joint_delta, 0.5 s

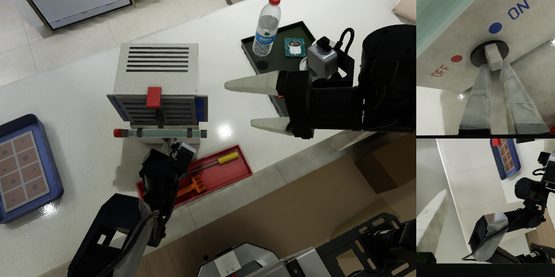R joints 30 86 -63 2 17 79, 332 -91 357, 59 69 -42, -27 -32 -91, 98. L joints -37 144 -52 -68 11 34, 443 42 51, 81 -38 -45, -58 -61 -54, 12. Camera 174 48 717, 34 -16 -93, -42 -91 0

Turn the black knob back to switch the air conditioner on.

R500500500500500500501 L502501504494498746523
